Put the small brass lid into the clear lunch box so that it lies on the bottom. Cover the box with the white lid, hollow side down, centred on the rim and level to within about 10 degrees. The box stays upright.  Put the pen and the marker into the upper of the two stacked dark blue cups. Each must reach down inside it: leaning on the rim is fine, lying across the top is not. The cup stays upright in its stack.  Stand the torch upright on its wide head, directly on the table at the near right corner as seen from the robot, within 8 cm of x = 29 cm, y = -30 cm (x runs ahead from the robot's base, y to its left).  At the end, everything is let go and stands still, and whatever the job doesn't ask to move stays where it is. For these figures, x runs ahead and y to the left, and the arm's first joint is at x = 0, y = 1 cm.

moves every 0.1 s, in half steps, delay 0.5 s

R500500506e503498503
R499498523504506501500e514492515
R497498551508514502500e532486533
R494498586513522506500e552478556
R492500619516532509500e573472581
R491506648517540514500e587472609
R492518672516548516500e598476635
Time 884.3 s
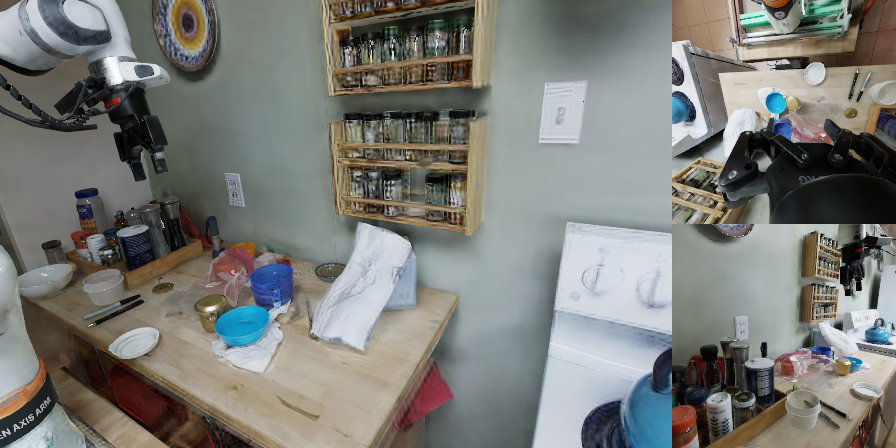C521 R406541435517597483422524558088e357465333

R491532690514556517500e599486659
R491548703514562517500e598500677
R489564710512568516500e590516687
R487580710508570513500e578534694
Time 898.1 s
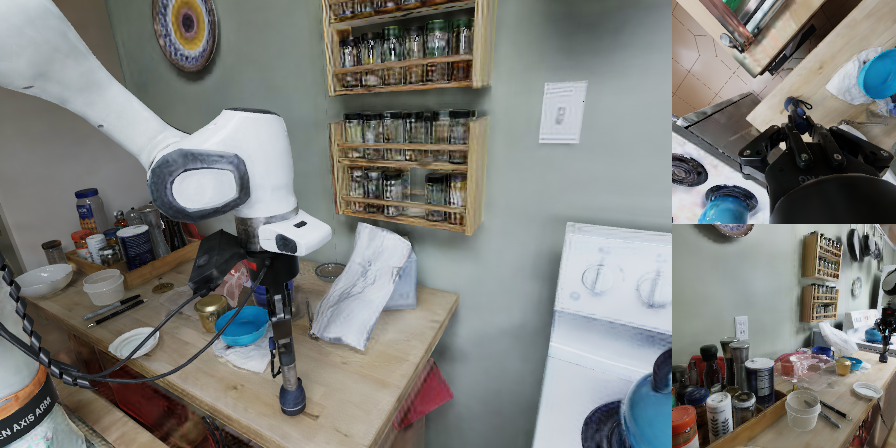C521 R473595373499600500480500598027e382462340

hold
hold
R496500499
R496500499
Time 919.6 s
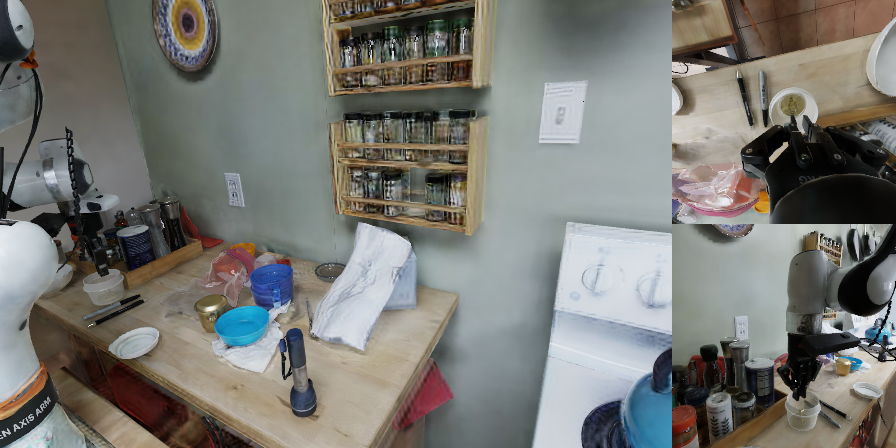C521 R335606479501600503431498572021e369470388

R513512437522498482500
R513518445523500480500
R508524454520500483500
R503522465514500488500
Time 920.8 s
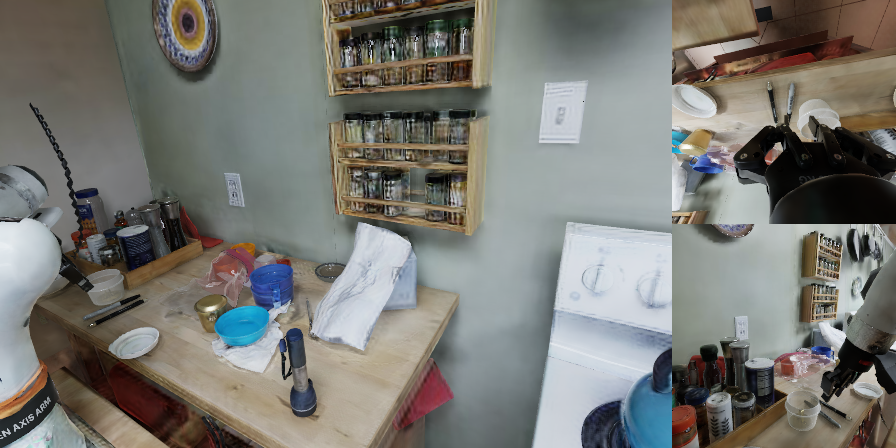C521 R338608458528591530429499570041e367464374

R502506492500500494500
R504504495
R502504494
R502504494
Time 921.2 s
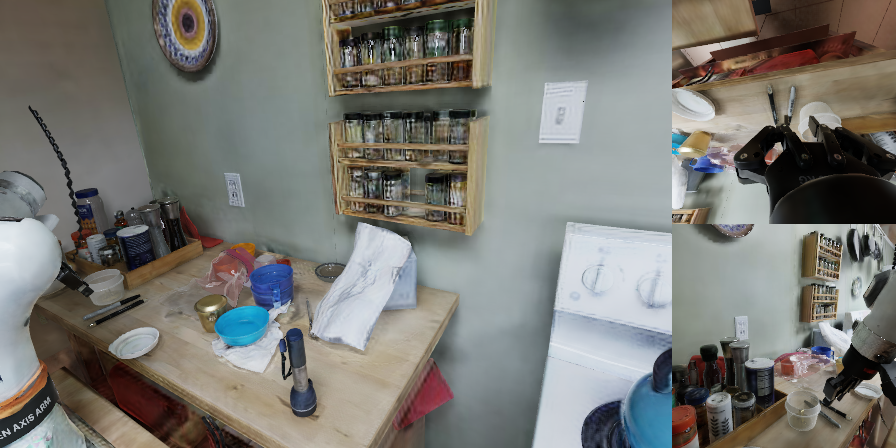C521 R338610457530589534428498570041e367465376

R502504494
hold
hold
hold
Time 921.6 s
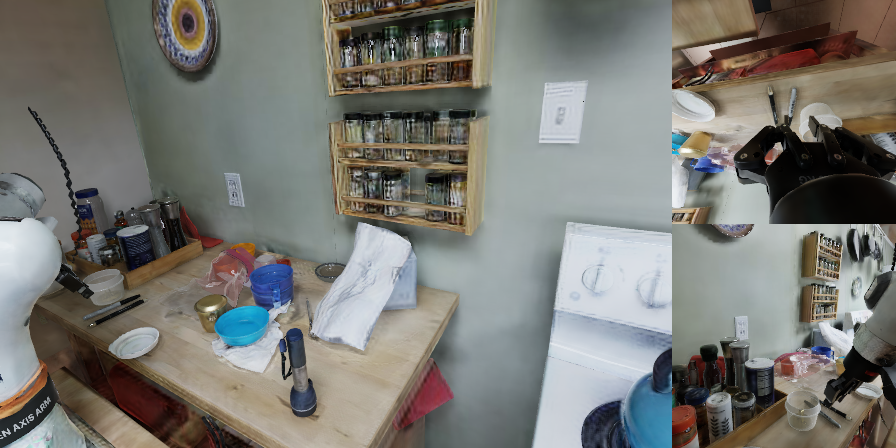C521 R338611457531589534428498570041e366465377

hold
hold
hold
hold
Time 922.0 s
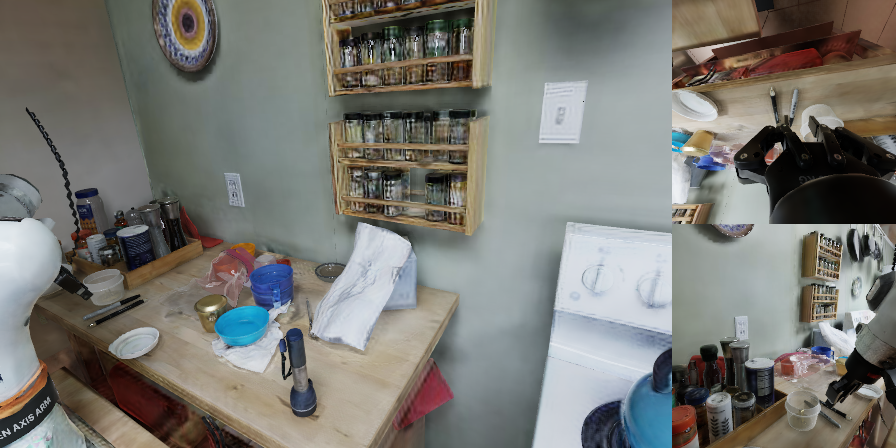C521 R338612456533588534428500570041e366465377

hold
hold
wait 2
R498520499
R498538499
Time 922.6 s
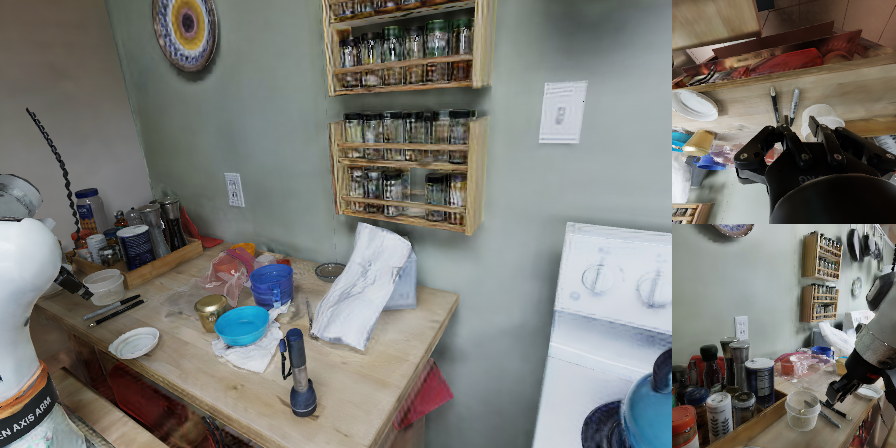C521 R338612456533588534428500570041e366466377

R498538499
R498544499
R497542501
R497538501
R499530502
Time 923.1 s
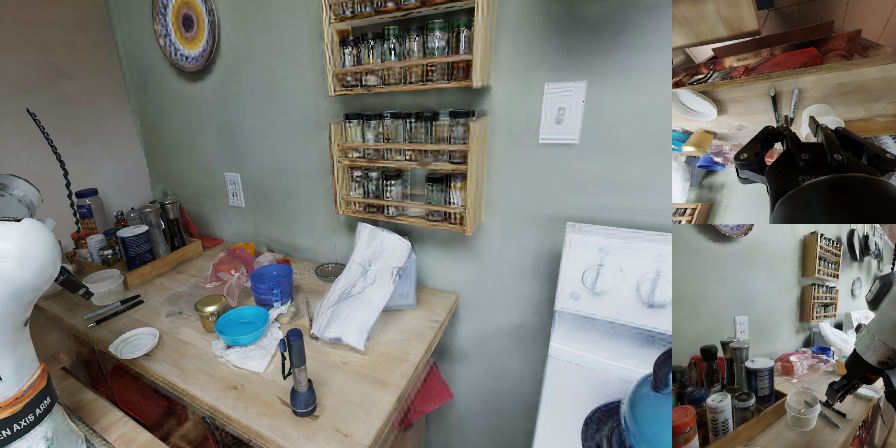C521 R338613456533588535428500569041e366466378

R499526502
R499524502
R501522503
R501520503
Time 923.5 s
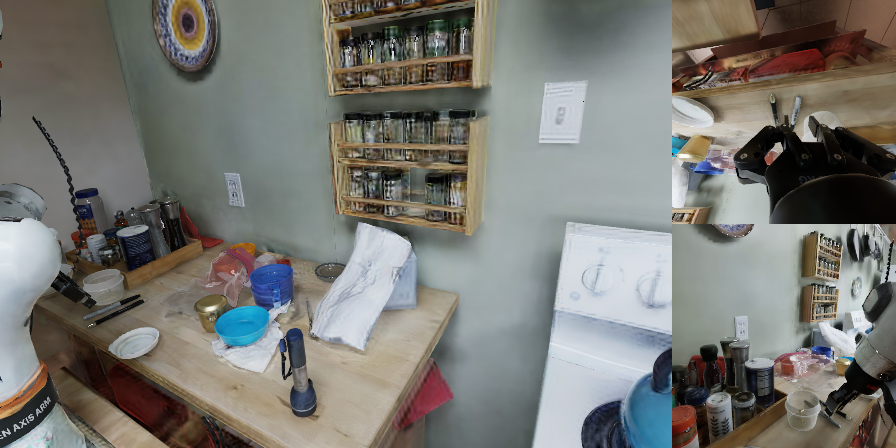C521 R338618456534588534428500569041e365468383

R501520503
R500516500
R500512500
R500510500
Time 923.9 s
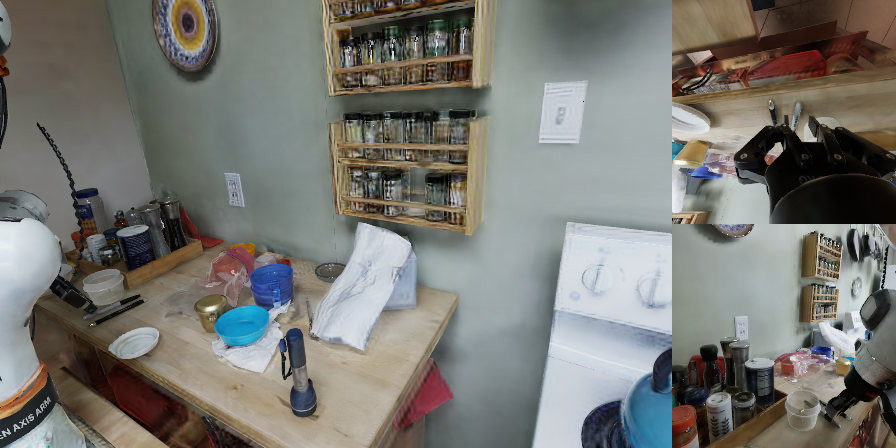C521 R338622456534588534428501569041e364470387

R500506500
R502506501
R502504501
R502504501
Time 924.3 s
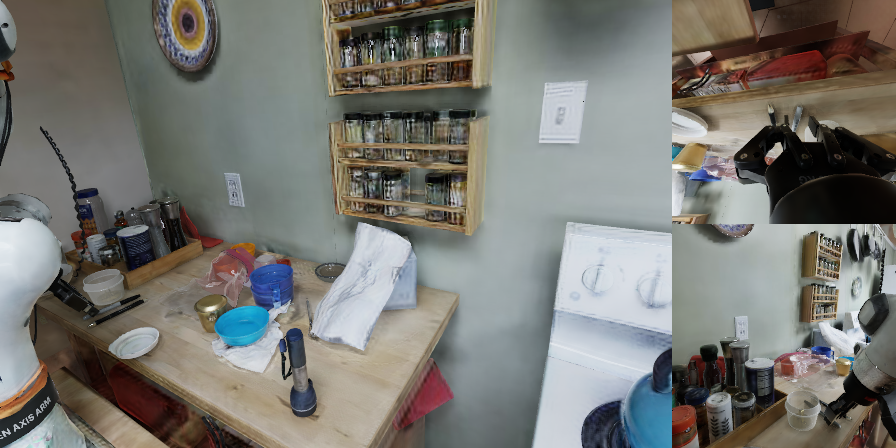C521 R338624456534588534428501570041e363471389

R501504498
R501504498499500504460
R499506497499500504460
R497504497499500502462
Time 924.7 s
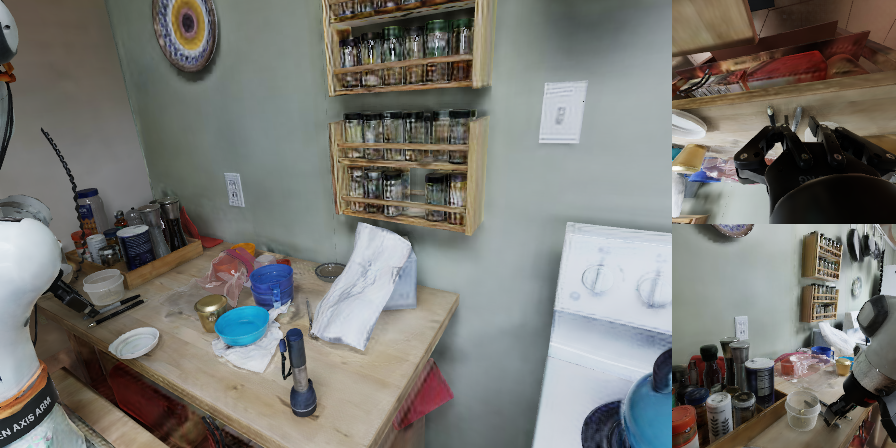C521 R338624456534588534428501570041e363471389

R497502497499500502472
R495500496500500500481
R497500497500500500490
R499500497500500500490
R501500498500500500490
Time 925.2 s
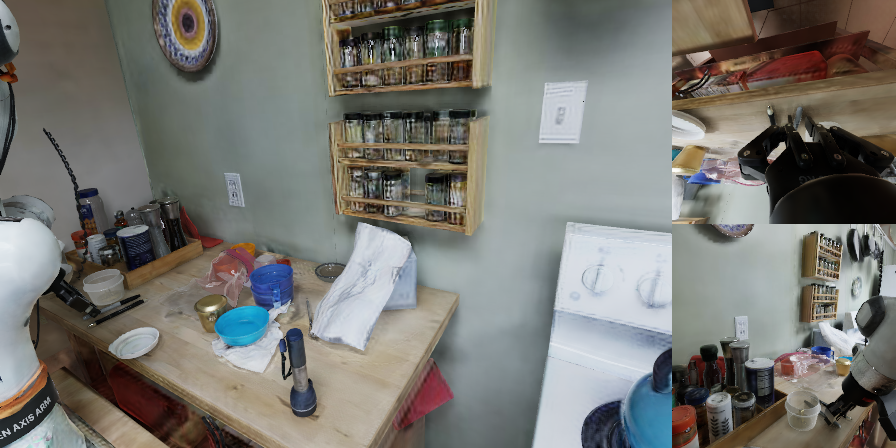C521 R339625456533588534429500570019e363472390

hold
hold
R503470499
R503442499
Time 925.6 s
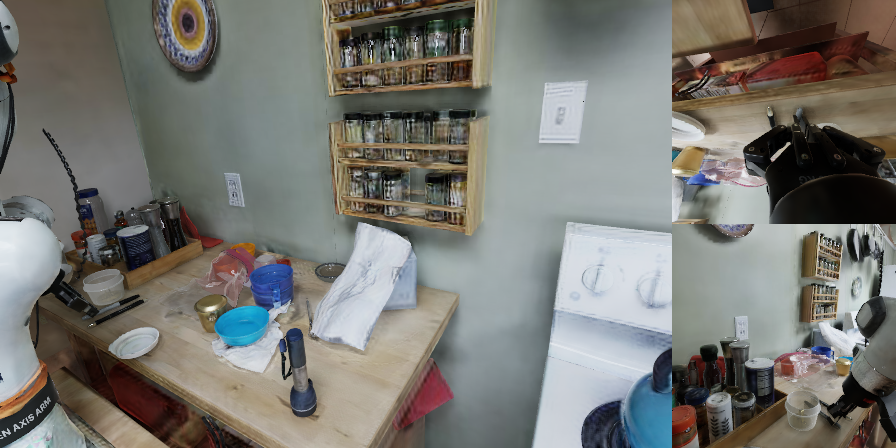C521 R338625456533588534428500570010e363472390

R517420499499504504490
R534406498498506506490
R563412494497512510490
R586426491496516513490
R600440489495520515490
R604450489495520517490
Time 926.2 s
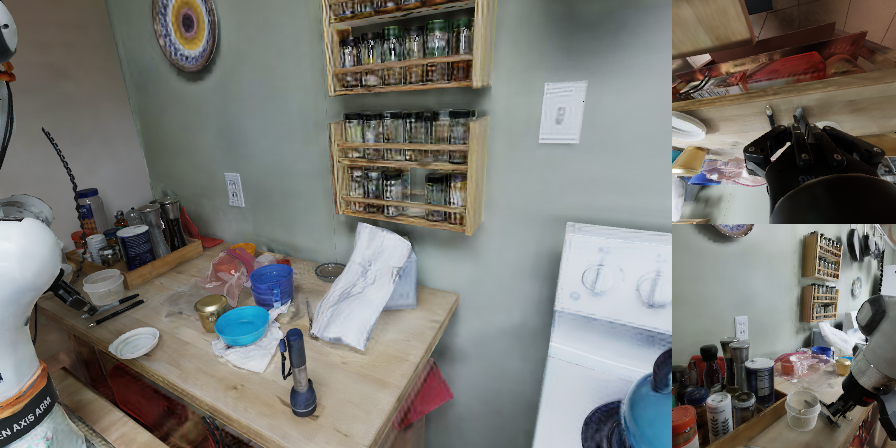C521 R338623457533589533430499571010e364471388

R600454489495522517490
R596454488495522517490
R593454489495520517490
R592454489495520515490
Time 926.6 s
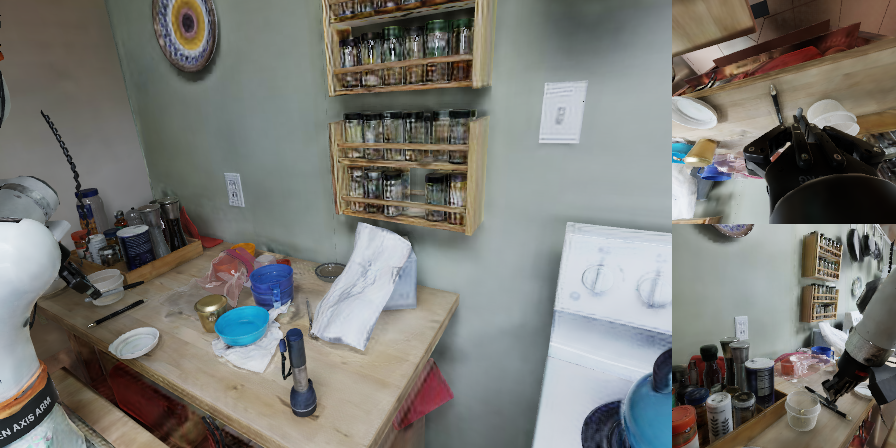C521 R344613458530591530436496577010e368466379

R592454489497520516490
R592454489497520518490
R592456489497520518490
R592456489497520518490
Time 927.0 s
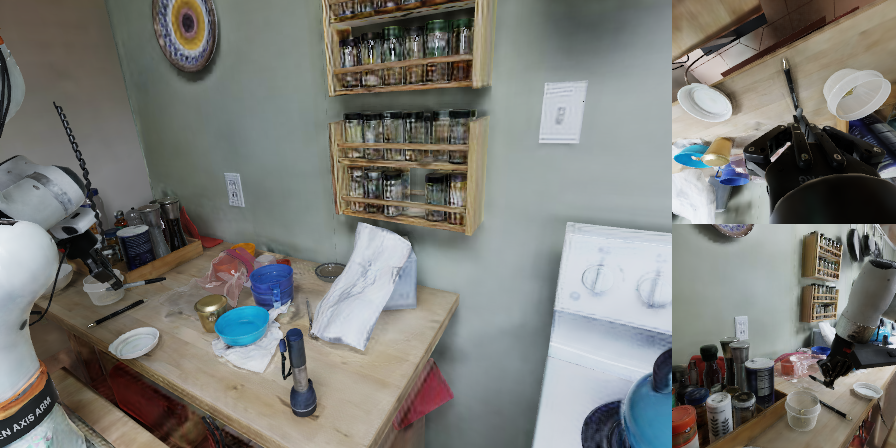C521 R359608459525594524448492585010e373463371

R590458488497520518490
R588458486495520517490
R587460483492520518490
R587458483492520518490
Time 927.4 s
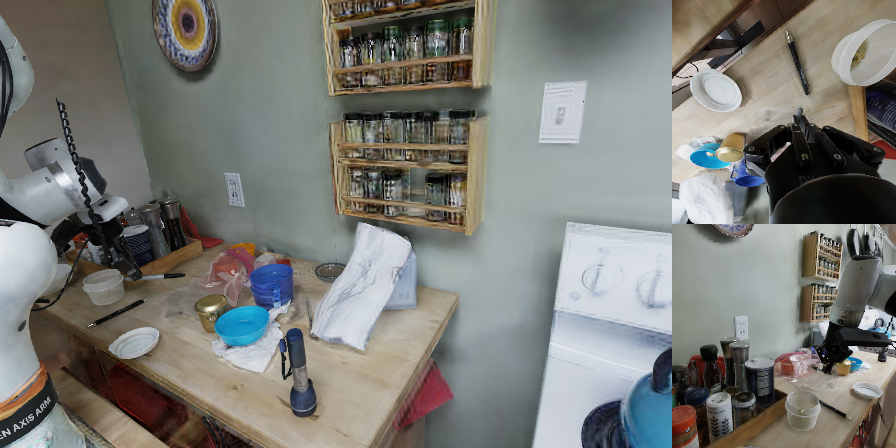C521 R374603459518597518462490592010e377462364

R586456487492520518490
R585454491492520518490
R584456493492520518490
R581456494492520520490
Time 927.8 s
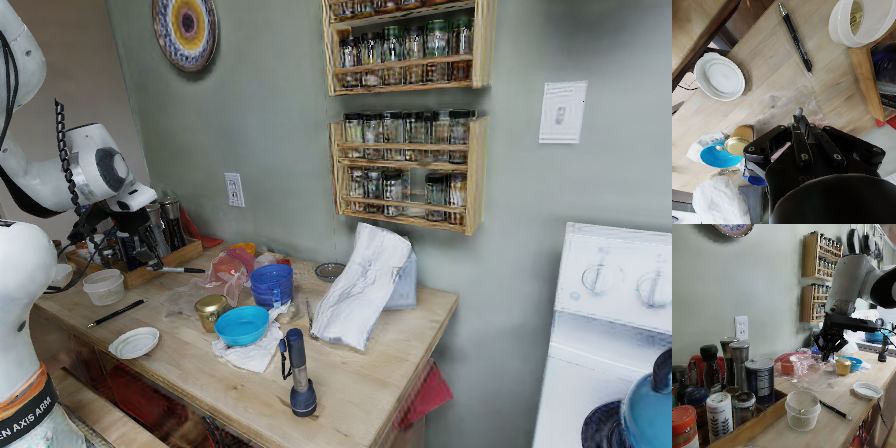C521 R387598460511598516476487596010e380461359

R580456493492520520490
R579456495491520522490
R578458497491520522490
R578460499491518522490
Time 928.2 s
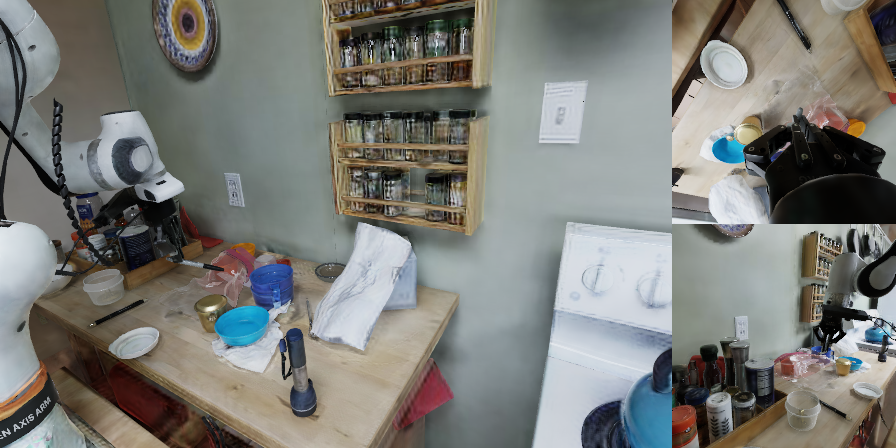C521 R401593460505599514490487599010e383461356

R579464502491518522490
R580468504491518522490
R582484505488520524490
R582498507488520524490
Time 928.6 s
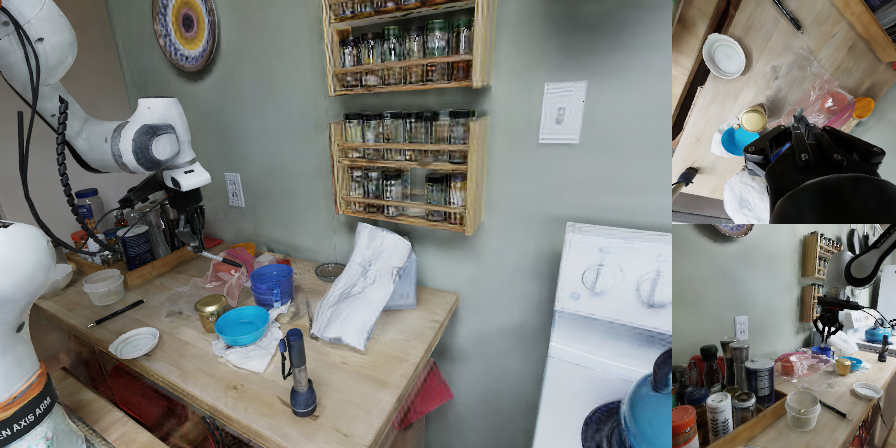C521 R413588459498599512503488599010e385461356

R571524508488516519490
R560544510488512517490
R534540511490506513490
R516546509493500510490
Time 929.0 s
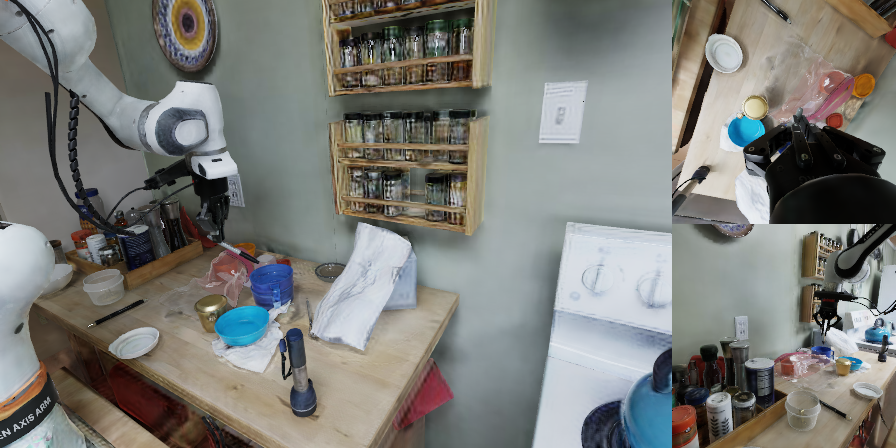C521 R428583459489599511519492598010e387462359

R501542509495496509490
R496540507498496508490
R496528507500496506490
R497524510502496507490
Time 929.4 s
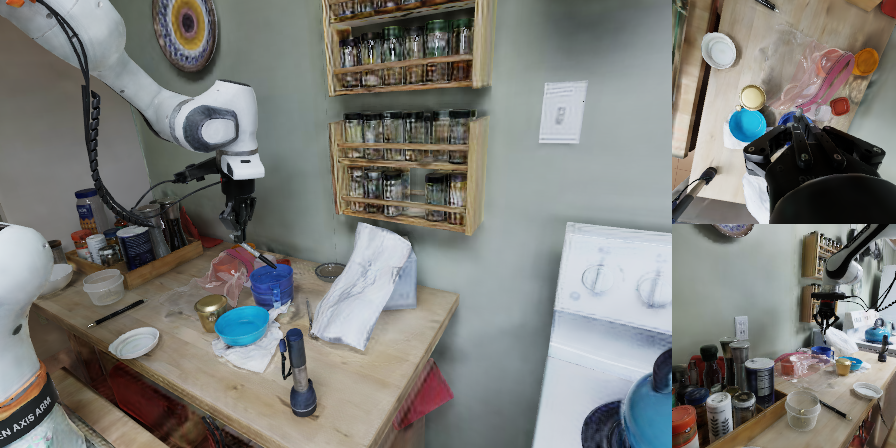C521 R438586459484598509529496596010e389463366

R497520510503494505490
R497518510503494505490
R497518510503494505490
R495514509503496505490
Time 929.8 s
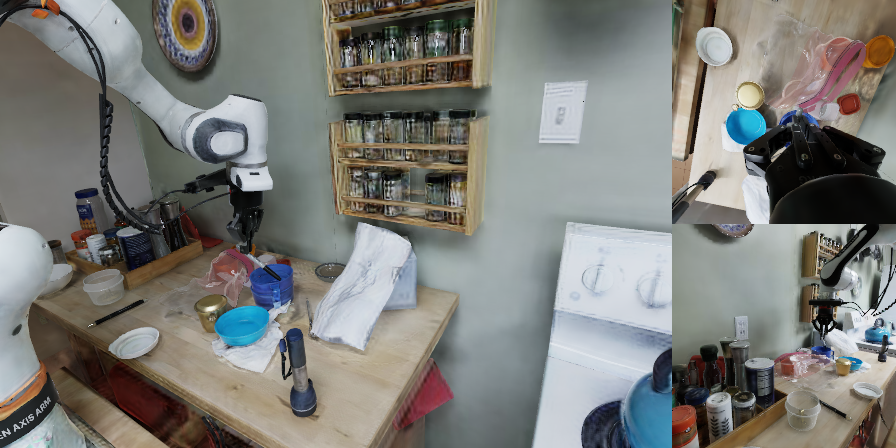C521 R439593459483598505531501595010e389465375

R495514511503496505490
R495516511503496505490
R495516511505496506490
R495512511505494506490
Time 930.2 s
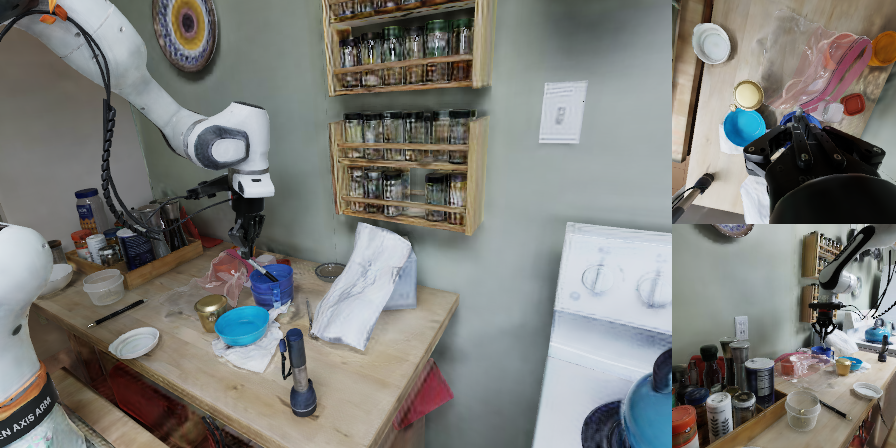C521 R439596459482598505531501595010e389466377

R493506510503494505490
R493502510503494505490
R493500510503496503490
R493498510505496504490
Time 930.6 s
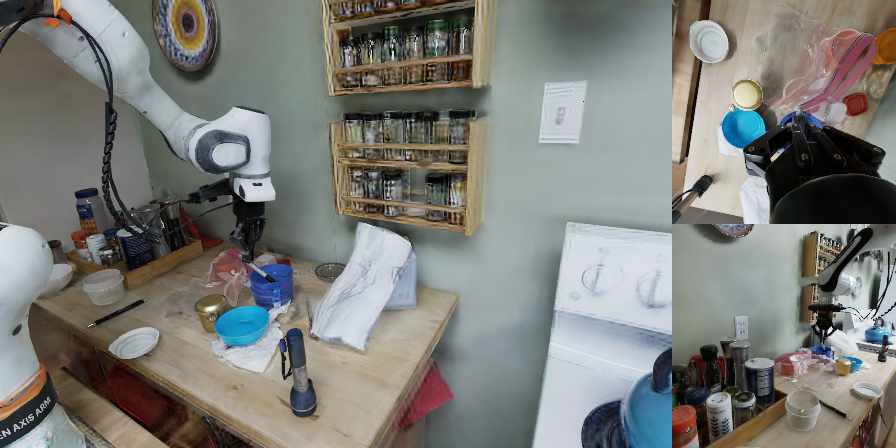C521 R440598459482598505531501595010e389466379

R493500508503496503490
R496500505
hold
hold
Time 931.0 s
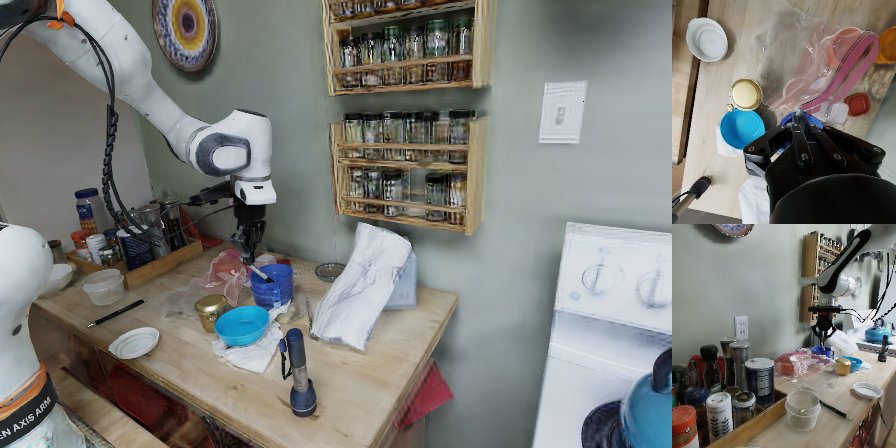C521 R440599459482598505531501595010e389467380

hold
hold
hold
R498498499499500502515
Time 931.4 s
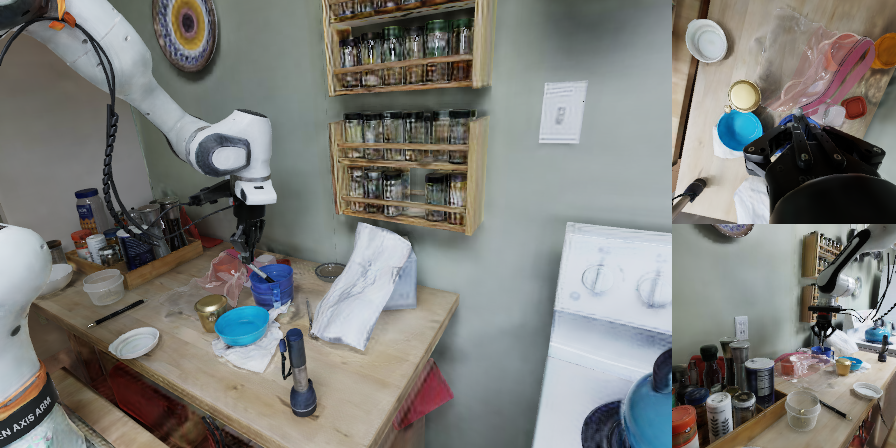C521 R439599460481598506529500596010e389467380

R498498499499500502515
R498498499499500502515
R499498497499500502507
R501482496
R503466497
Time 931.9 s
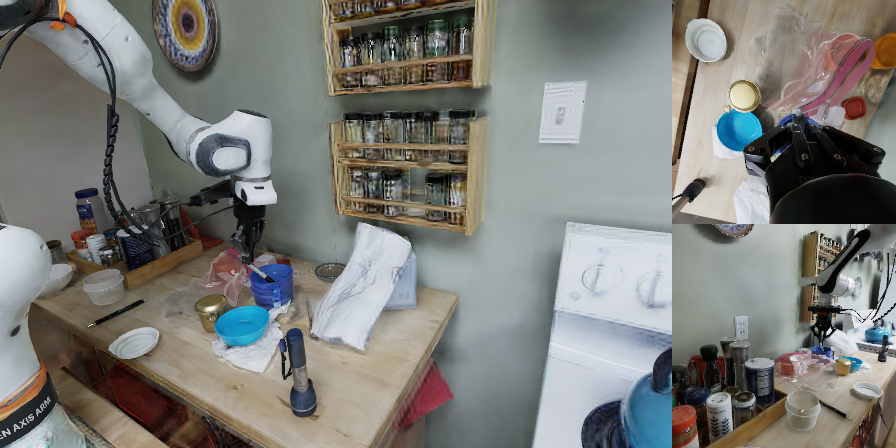C521 R439599460481598506529500596010e389467380

R504452495
R504442493
R483446488499492497515
R461452484499486496515
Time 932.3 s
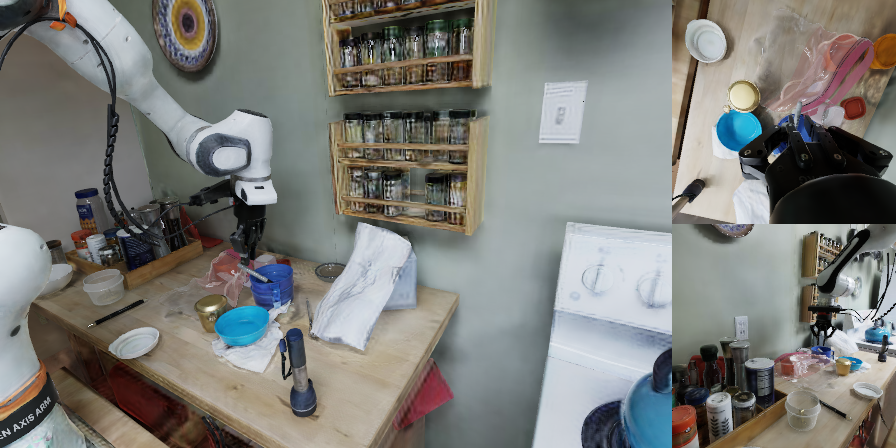C521 R439599460480598506529500596025e390467380

R434474484500478494512
R412492485500472492500
R398508483500468492500
R398516483503466490500
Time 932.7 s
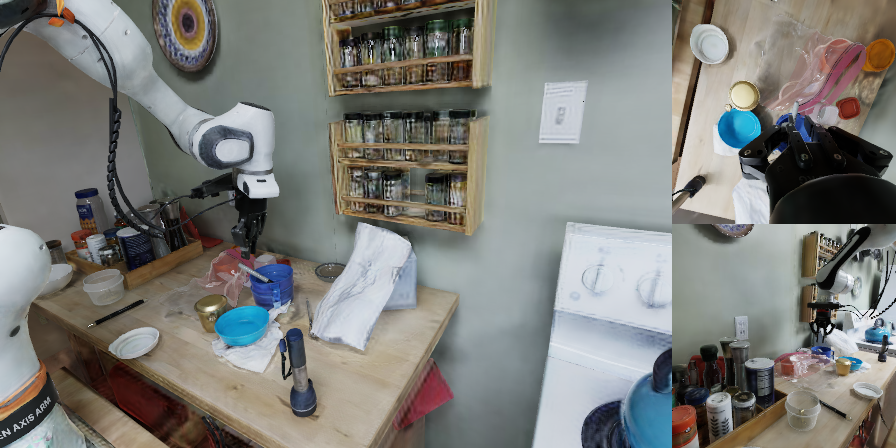C521 R440595461479598506527500596026e390466379

R402518484505466489500
R407516483508464488500
R409514484508462488500
R409514484508462488500
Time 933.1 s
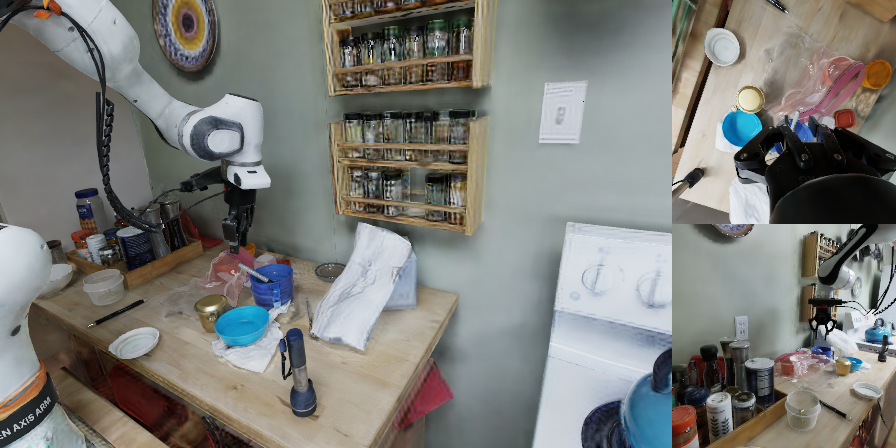C521 R430592461480598503514500599040e388465374

R408514486509462490500
R410514487509462490500
R410514487509462490500
R412514487509462490500
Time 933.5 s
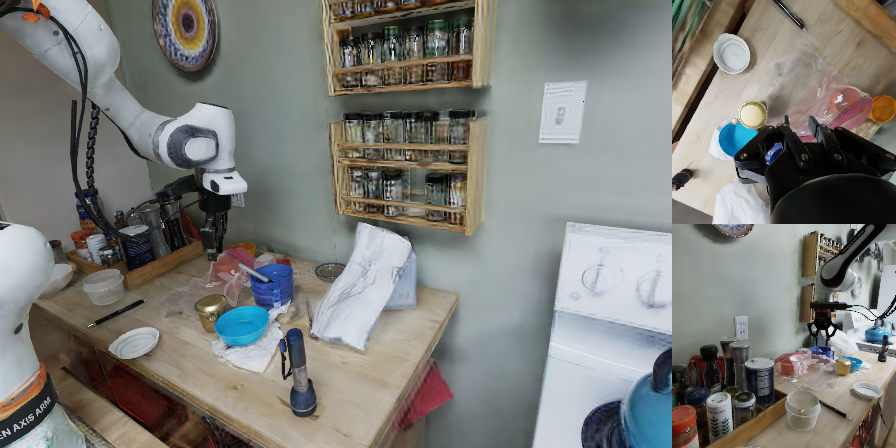C521 R418595461483598500499500600040e386464372

R409514488509462490500
R411514489509462490500
R411514489509462490500
R412514487509462490500
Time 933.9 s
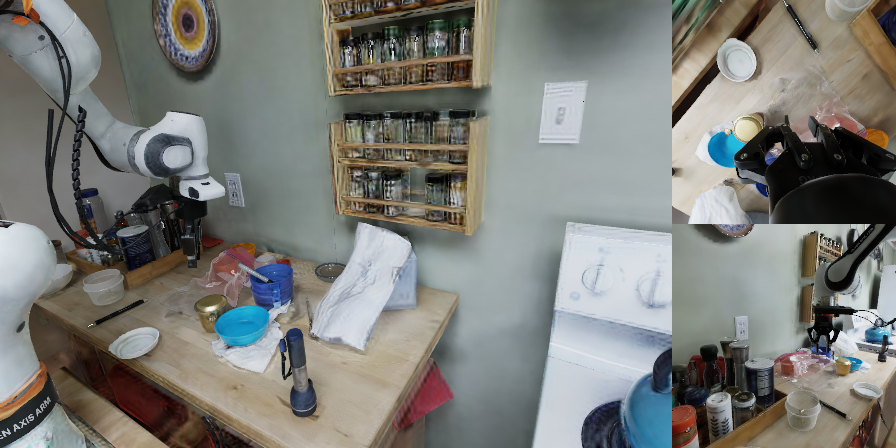C521 R402599461486599498478499598040e383463371

R413514490509462490500
R413516490509462490500
R414518492509462490500
R416522493507462490500
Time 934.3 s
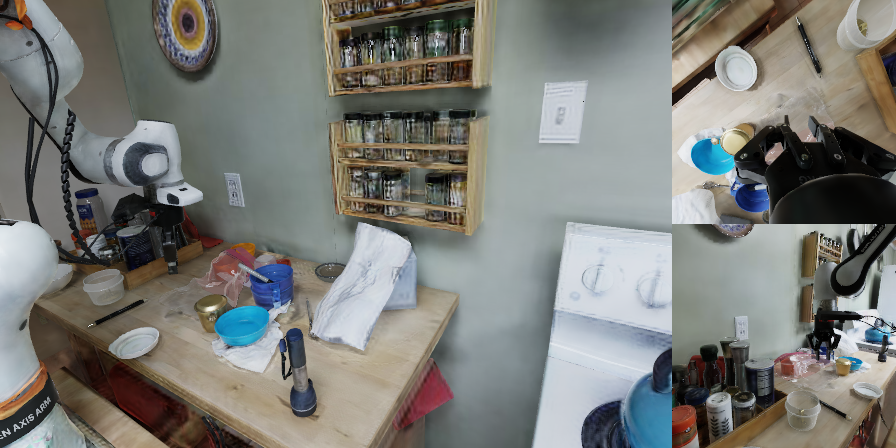C521 R390602461489599498462498593040e381463371

R443518495506472494500
R449522497506474494500
R456524499506476494500
R456524499506476494500
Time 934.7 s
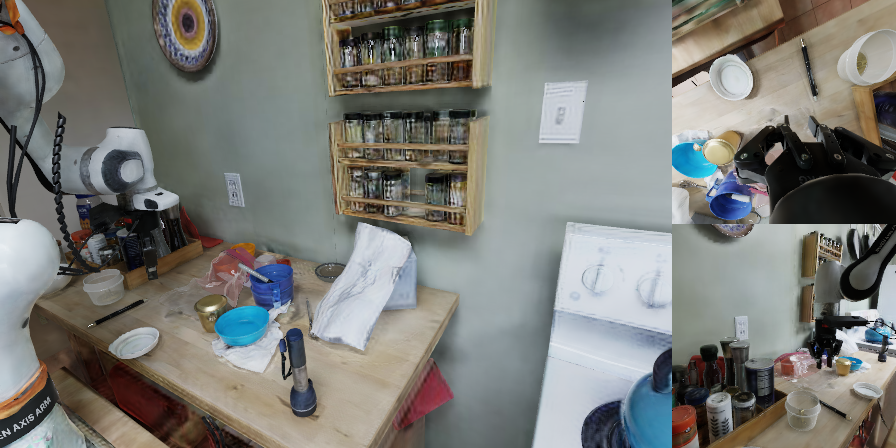C521 R377605460493600498446498584040e378463371

R465518497506480495500
R469516499506482495500
R475514500506484495500
R476514503506484495500
